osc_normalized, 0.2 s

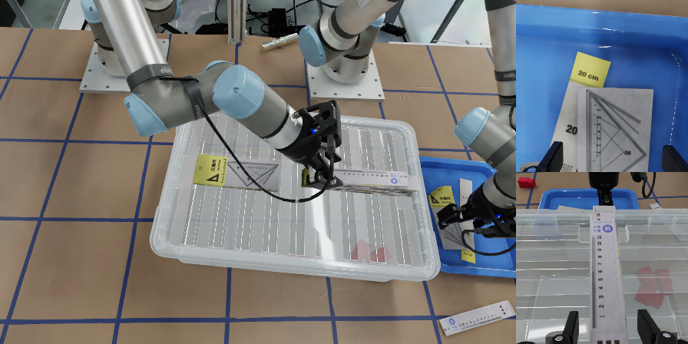R 524 217 226, 6 70 -71, 100 -9 0, 56. L 576 583 36, 5 4 -100, -1 -100 -4, 88. Camera 870 7 830, -49 6 -87, 2 100 6

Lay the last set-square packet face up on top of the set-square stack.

[0.000, -0.009, 0.086, 0.000, 0.000, 0.000, -0.29, 0.003, 0.000, -0.059, 0.000, 0.000, 0.000, -0.99]
